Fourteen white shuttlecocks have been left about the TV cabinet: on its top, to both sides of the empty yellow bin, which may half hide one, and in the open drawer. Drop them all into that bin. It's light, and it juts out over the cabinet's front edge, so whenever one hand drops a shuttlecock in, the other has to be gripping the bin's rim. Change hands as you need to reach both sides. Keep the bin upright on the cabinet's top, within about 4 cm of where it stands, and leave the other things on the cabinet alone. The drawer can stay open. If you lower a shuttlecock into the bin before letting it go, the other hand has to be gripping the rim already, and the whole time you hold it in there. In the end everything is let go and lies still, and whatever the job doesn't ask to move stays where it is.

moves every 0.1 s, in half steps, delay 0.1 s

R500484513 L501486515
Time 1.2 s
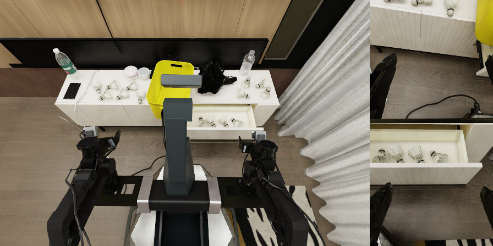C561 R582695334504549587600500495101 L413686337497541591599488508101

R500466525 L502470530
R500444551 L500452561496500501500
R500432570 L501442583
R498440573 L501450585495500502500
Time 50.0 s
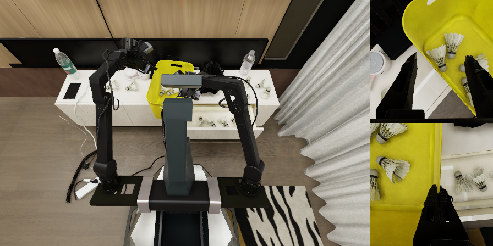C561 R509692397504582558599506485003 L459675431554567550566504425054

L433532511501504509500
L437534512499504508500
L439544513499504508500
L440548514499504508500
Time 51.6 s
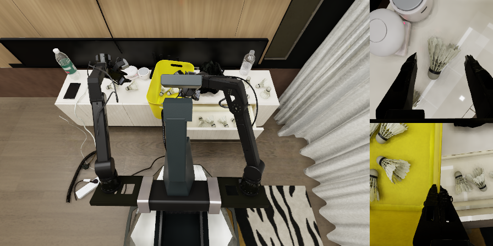C561 R509692397504582558599506485003 L415709440545575548557517419054

L476528509503504503500
L475534506
L479532506502502501500
L486524504
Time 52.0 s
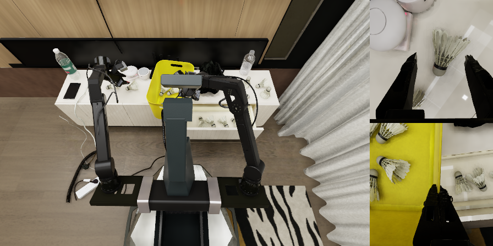C561 R509692397504582558599506485003 L411714441545575548555519419054

L490516505
L490514503
L490514503502502501500
L492512504
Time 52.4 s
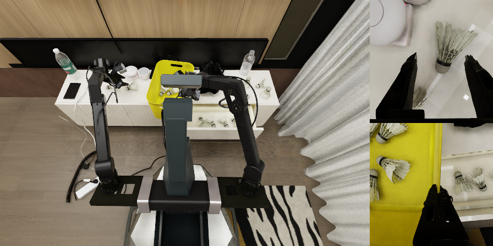C561 R509692397504582558599506485003 L408718442545575548555519418054

L492510504
L492510504504502501500
L496504505
hold
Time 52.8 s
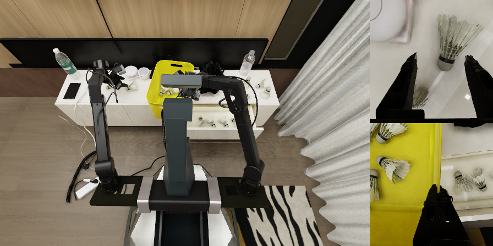C561 R509692397504582558599506485003 L407720442545575548554520418054

hold
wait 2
L502512501
L502526501
L501538496
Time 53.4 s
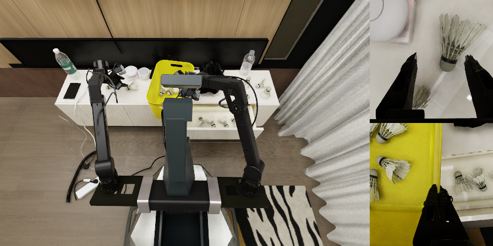C561 R509692397504582558599506485003 L406722443544575549554522419054

L501538496
L501534496
L503526499
L504520499
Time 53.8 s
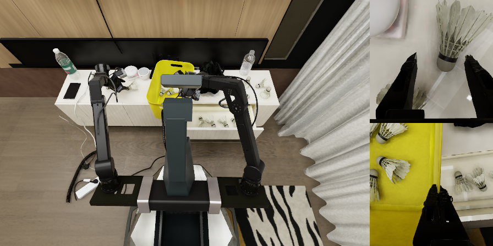C561 R509692397504582558599506485003 L406727442545575549554521418054

L504518499
L504518499
L503518499
L503518499
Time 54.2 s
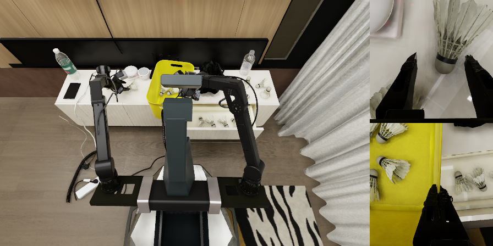C561 R509692397504582558599506485003 L406731442545575549553522418054

L503512499
L503506499
hold
hold
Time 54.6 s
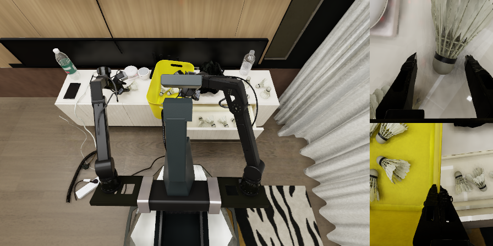C561 R509692397504582558599506485003 L406732442545575549553521418054

hold
L502500501500500500460
L502500501500500500460
L500500500500500500460
L500500500500500500479
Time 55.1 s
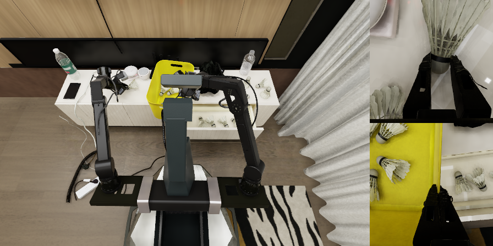C561 R509692397504582558599506485003 L407732442545575549553521418020

L500500500500500500484
L500500500500500500484
L500500500500500500484
L510472501499498502490
L518444502
L543408504503494503490
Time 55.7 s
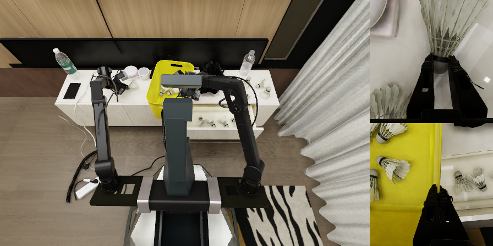C561 R509692397504582558599506485003 L407731442544576548554520418017

L556384509507490504490
L571376501508490503490
L574384493508490503490
L573392483506486500490
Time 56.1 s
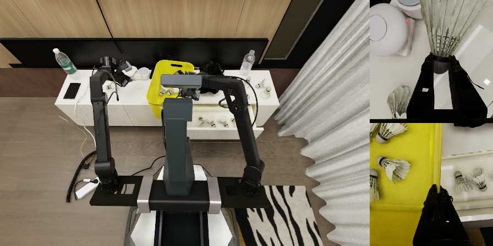C561 R509692397504582558599506485003 L417711443538575554560524424017

L577396478507482498490
L581398473510476495490
L585400468511472491490
L584416463513470487490
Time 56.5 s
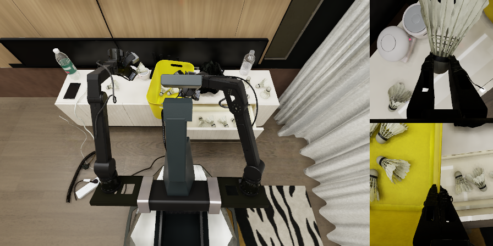C561 R509692397504582558599506485003 L431692439528572563573526437017

L582432464513470486490
L577454465510474484490
L574468468508476482490
L566478474508480484490
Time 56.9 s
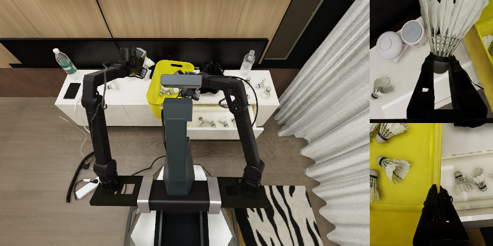C561 R509692397504582558599506485003 L446680433519565574588522458017

L563480477507484485490
L555482481504488489490
L550480483504492489490
L561464481506492489490
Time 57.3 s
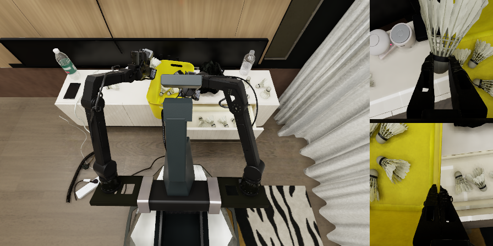C561 R509692397504582558599506485003 L457677429515560578594516470017

L574450475505492491490
L565450476503498492490
L541462484
L515484494
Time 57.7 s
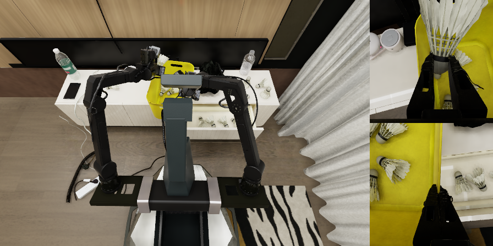C561 R509692397504582558599506485003 L468669425514557581596511475017

L505496498
hold
L501504498
hold
L489506501497496501540
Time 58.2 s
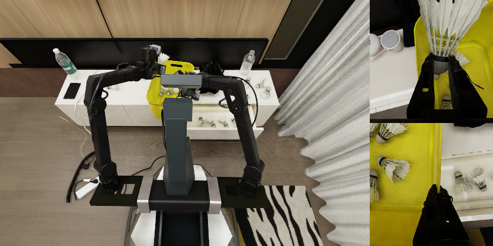C561 R509692397504582558599506485003 L469667425514557581596511475017

L478510501497494501540
L454518505495484502535
L434526507492474504515
L425526510492470504500
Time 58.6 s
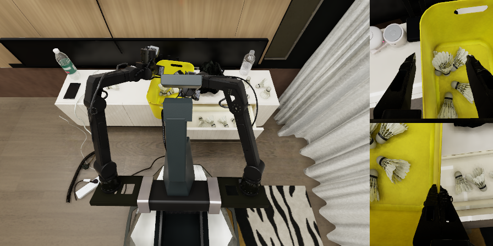C561 R509692397504582558599506485003 L464670425508560580598511482058

L425526510492470504500
L424528512494468504500
L427528515496466505500
L431530517496466505500
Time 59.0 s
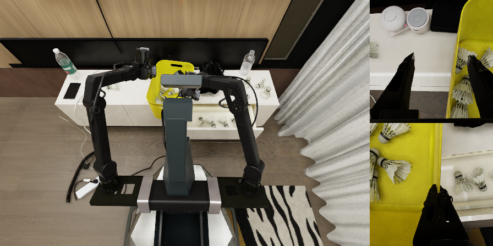C561 R509692397504582558599506485003 L450675427489563577599512504059

L431534517496466505500
L430534519501466504500
L430532520502466505500
L431532523502468505500
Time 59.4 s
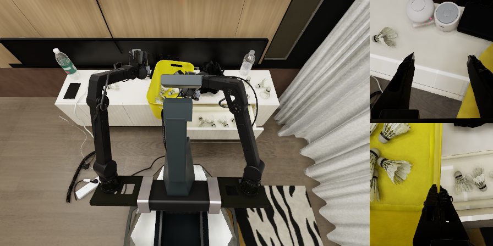C561 R509692397504582558599506485003 L436681430470563572595514528059

L431530523502468505500
L430532520504466506500
L432534521507468504500
L433536522507470504500
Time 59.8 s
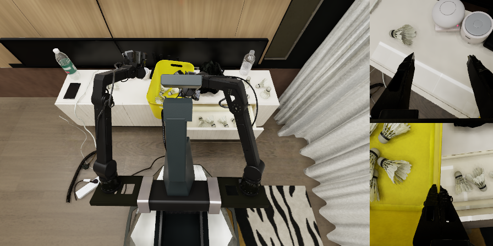C561 R509692397504582558599506485003 L424687434452560565586515549059

L433534524509470505500
L433534524508470507500
L433536522509470505500
L434540520511472506500
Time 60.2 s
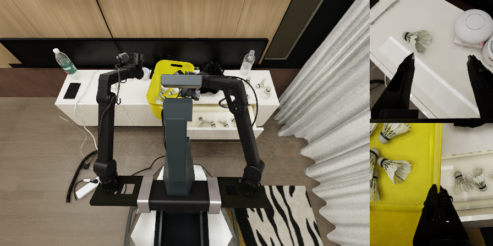C561 R509692397504582558599506485003 L411694439438554556573514567059

L433540517510474508500
L435542516511474506500
L435540516513474506500
L440538514511478506500
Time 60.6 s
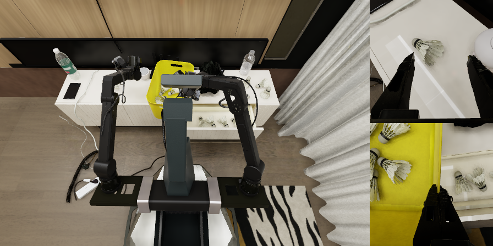C561 R509692397504582558599506485003 L399701442426548548559511580059

L444538510511480506500
L444538509511482506500
L446538509511482506500
L465524505507488504500
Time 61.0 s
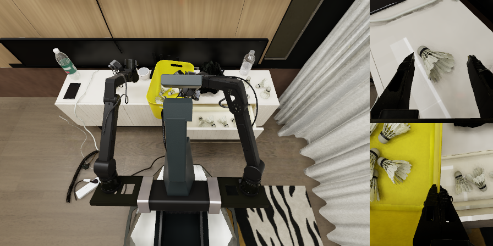C561 R509692397504582558599506485003 L389709443418541540547507588059

L472524503505492504500
L470524502508492503500
L470524502508492503500
L470526500505492504500
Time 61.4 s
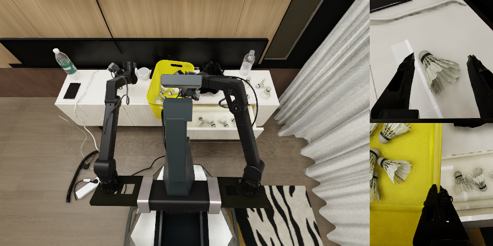C561 R509692397504582558599506485003 L383714444415538537541504591059

L478518501506492502500
L482512502504494501500
L485508501502496501500
L483510501503496503500
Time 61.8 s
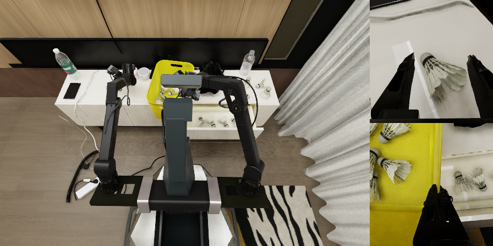C561 R509692397504582558599506485003 L380717444413536534537502593059

L484512499
L485514499502496501500
L487508500
L491504501
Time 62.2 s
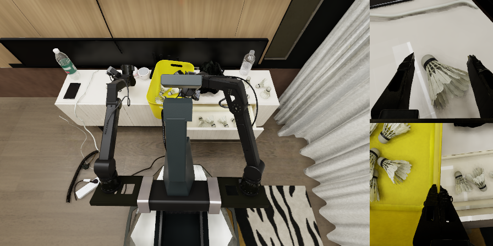C561 R509692397504582558599506485003 L378719444412535533535501594059

L496500501
hold
hold
hold
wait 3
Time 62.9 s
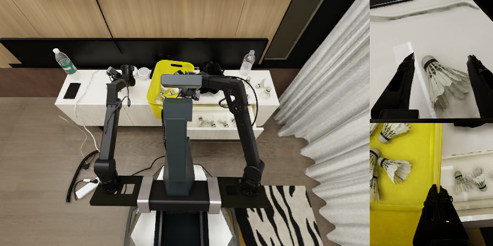C561 R509692397504582558599506485003 L377720444412535532535500594059

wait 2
L500514500
L500528500
L499538502
L499538502
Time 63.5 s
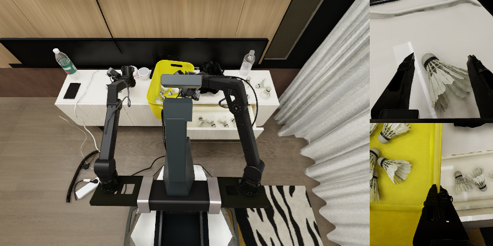C561 R509692397504582558599506485003 L377723444412535532535501594060

L499532502
L499530497
L499532496
L498536493
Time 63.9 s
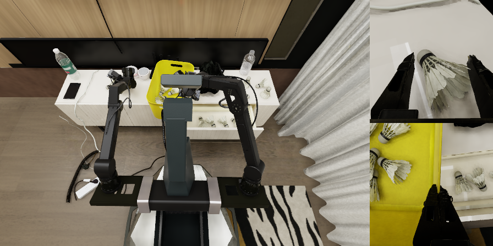C561 R509692397504582558599506485003 L377725446412533533534498594060

L498538493
L499526497
L501512503
L501504503
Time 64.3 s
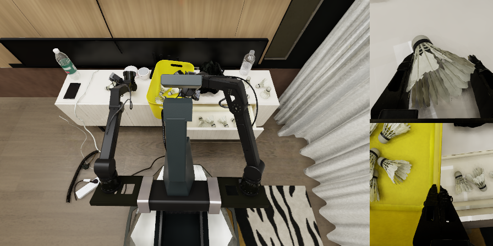C561 R509692397504582558599506485003 L377732444412534532534501594060

hold
hold
hold
L500500500502500501460
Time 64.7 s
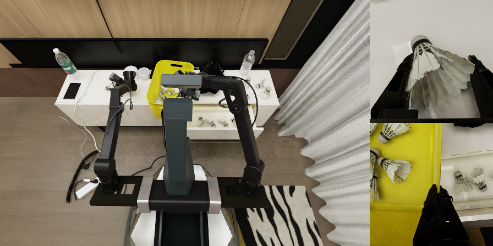C561 R509692397504582558599506485003 L377732445412534532534500594060

L500500500502500501460
L502500501500500500460
L502500501500500500460
L500500500500500500460
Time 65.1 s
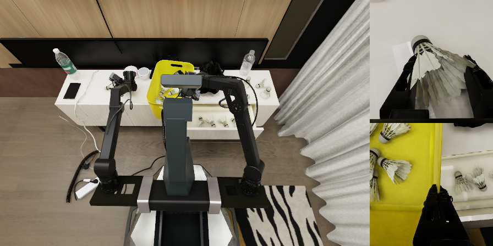C561 R509692397504582558599506485003 L376732445412534532534500594049

L516476503498504499490
L531450508498506499490
L557420513497512497490
L580402519498518493490
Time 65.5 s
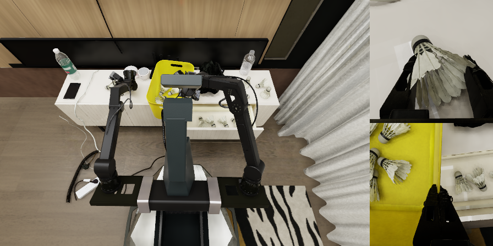C561 R509692397504582558599506485003 L379728445412535533536503593049

L592394516498524493490
L592400510496526492490
L591406499494528492490
L590410495492530491490
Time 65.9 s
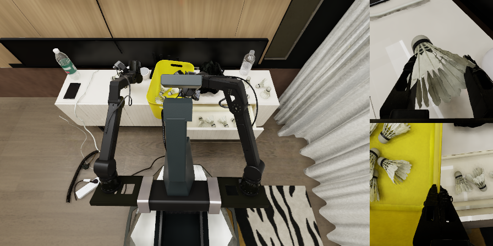C561 R509692397504582558599506485003 L398708447422541547553505585049

L593410487491534489490
L592412483491536489490
L588422477491538490490
L583432473492540491490
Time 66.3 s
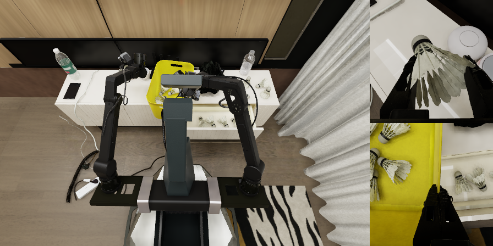C561 R509692397504582558599506485003 L414694445436549559570506571049

L575450473494538492490
L568460474496534492490
L567470476496534494490
L569474477496536494490
